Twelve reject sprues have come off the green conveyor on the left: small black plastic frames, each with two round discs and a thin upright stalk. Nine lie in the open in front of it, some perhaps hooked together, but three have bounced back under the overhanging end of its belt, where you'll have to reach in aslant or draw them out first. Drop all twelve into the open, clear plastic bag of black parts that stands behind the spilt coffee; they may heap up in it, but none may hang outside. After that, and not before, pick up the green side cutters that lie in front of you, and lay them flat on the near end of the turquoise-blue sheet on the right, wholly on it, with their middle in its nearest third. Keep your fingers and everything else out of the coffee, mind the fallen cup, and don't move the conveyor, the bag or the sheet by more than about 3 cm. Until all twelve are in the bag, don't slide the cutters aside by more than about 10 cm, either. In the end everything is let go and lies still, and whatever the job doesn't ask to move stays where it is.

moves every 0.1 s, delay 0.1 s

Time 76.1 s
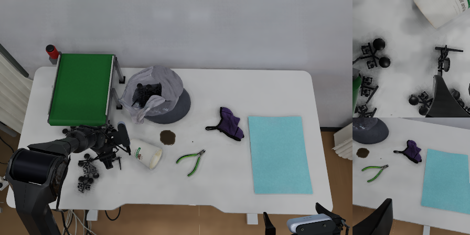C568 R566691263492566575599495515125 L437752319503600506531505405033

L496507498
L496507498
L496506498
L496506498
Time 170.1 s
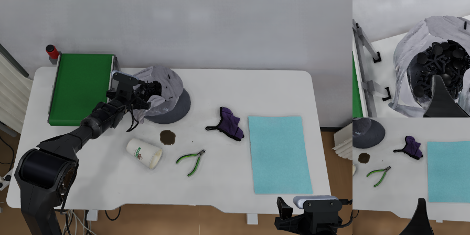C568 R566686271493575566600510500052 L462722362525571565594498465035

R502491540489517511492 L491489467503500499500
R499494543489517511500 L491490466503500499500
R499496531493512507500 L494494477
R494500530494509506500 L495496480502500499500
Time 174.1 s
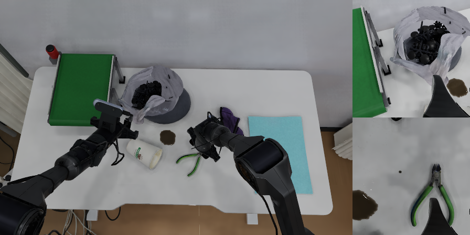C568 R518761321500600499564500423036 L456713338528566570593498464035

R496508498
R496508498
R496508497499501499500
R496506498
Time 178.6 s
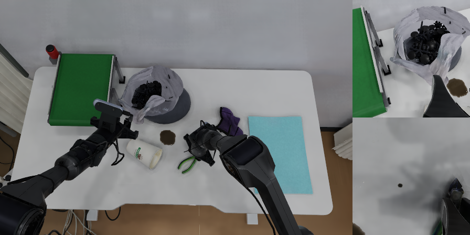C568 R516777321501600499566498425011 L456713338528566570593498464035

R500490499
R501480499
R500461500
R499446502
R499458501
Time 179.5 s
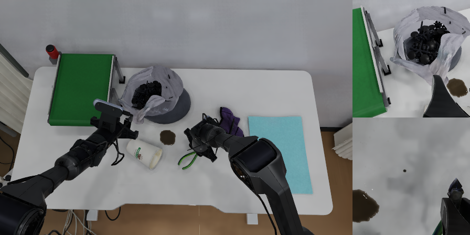C568 R516763321501600500566500425011 L456713338528566570593498464035

R500496498
R499497499
R499497500
hold
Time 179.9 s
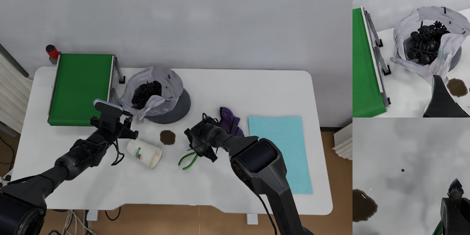C568 R516763321502600500566499425011 L456713338528566570593498464035

hold
hold
hold
R514498497500505500490
R528496494500510500490
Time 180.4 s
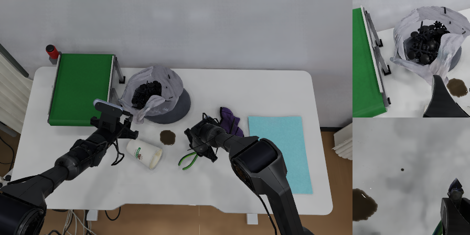C568 R516762321502600499566498425011 L456713338528566570593498464035

R535496492500513500490
R540497494501515501490
R540497494502516501490
R538498494502515501490
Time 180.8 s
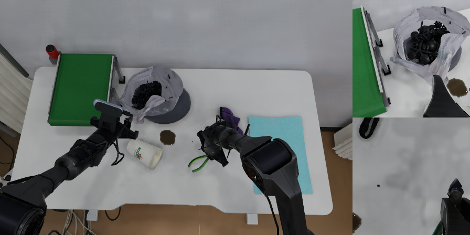C568 R528760316502600497557496418011 L456713338528566570593498464035

R539499494501515501490
R540500494501515501490
R539500494501515501490
R539500493502515501490
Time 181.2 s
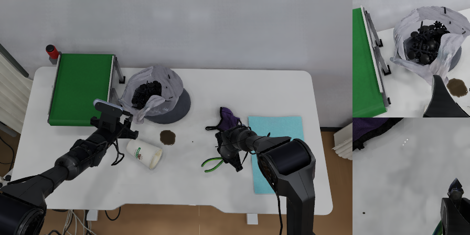C568 R541759313502600497543496410011 L456713338528566570593498464035

R540500492502515500490
R539501493501515500490
R540502493501515500490
R541502492501515501490
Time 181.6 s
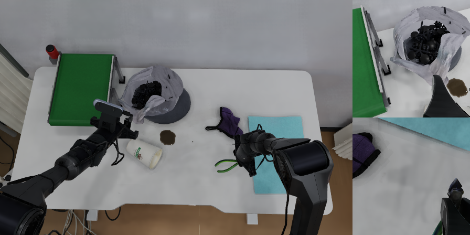C568 R554759310501600497528497404011 L456713338528566570593498464035

R539502492502514501490
R539503492501514500490
R540504492501514500490
R539505492501513500490
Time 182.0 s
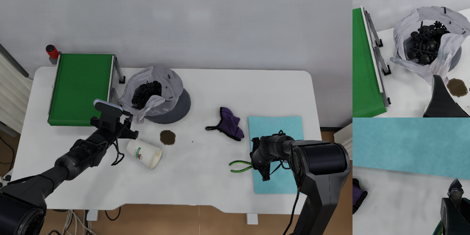C568 R567759306500600497511497401011 L456713338528566570593498464035

R540506491501513500490
R541507491501514500490
R539507491501514500490
R539511490501514500490
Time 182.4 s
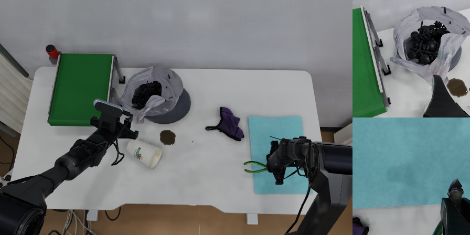C568 R580760303500600498495498400011 L456713338528566570593498464035

R539514488500514500490
R537515488500513500490
R535521488500508500490
R534527489500504500490
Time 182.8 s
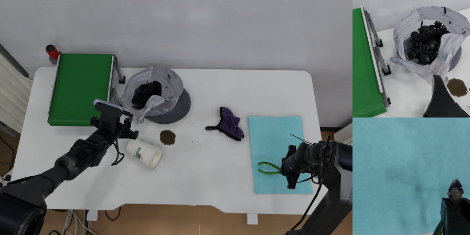C568 R592763300499600498480498402011 L456713338528566570593498464035

R525523494
R517522498
R511523500
R507521501
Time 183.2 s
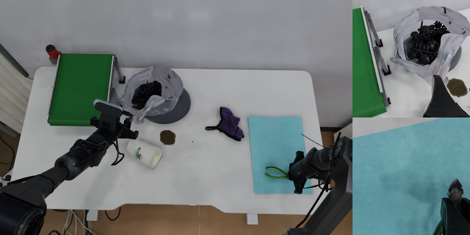C568 R599770297498600497478497402011 L456713338528566570593498464035

R505518501
R504511501
R504507501
R504505501501500499526
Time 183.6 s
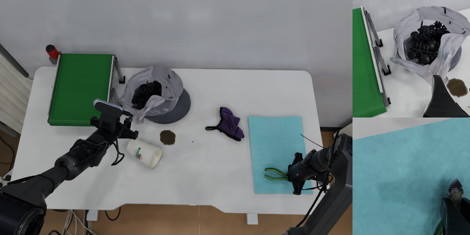C568 R599775297498600498479497402011 L456713338528566570593498464035

R504504501501500499526
R504504500500501499518
R504504500
R503503500
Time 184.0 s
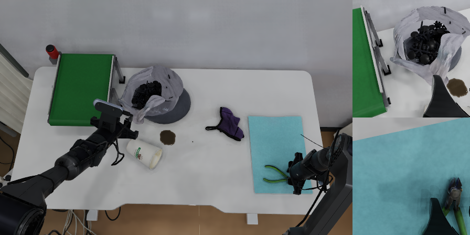C568 R600775297498600498479498402035 L456713338528566570593498464035

R502502500
hold
R500491500
R500480500
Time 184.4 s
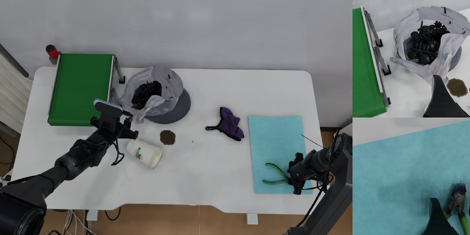C568 R600776297499600498478498403035 L456713338528566570593498464035

R499459499
R498443497
R497435493
R496434491497500501500
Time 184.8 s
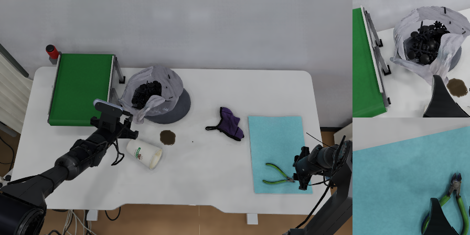C568 R602762300501600501478502402035 L456713338528566569593498464035

R496457490497500501500
R496479491497500501500
R496494492497500501500
R497498493
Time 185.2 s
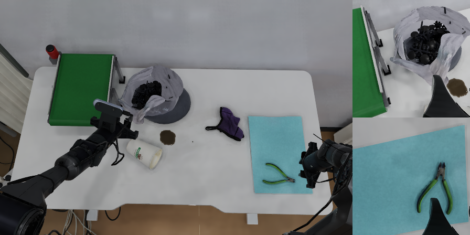C568 R601749299500600501478501402035 L456713338528566569593498464035

R497498494
R497498495
R497498495
R498499497
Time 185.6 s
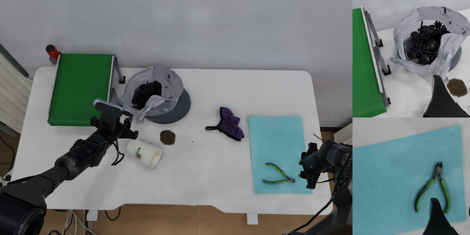C568 R601748298500600499478499403035 L456713338528566569593498464035

R499500498
hold
hold
hold
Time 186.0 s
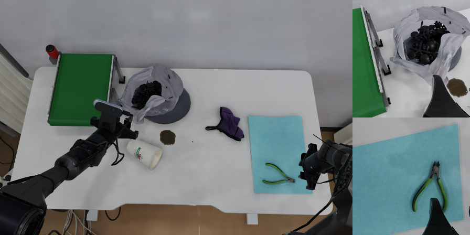C568 R601748298500600498478498403035 L456713338528566569593498464035

hold
hold
hold
hold
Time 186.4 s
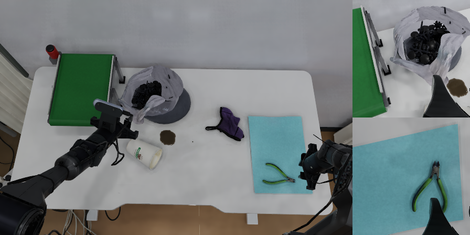C568 R601748298500600498478498403035 L456713338528566569593498464035

hold
hold
hold
hold
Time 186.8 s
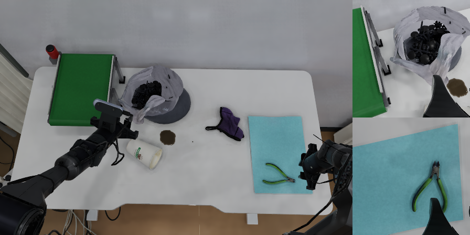C568 R601748298500600498478498403035 L456713338528566569593498464035

hold
hold
hold
hold
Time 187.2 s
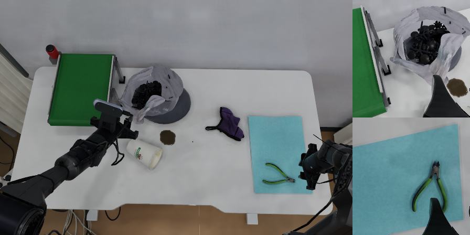C568 R601748298500600498478498403035 L456713338528566569593498464035

done
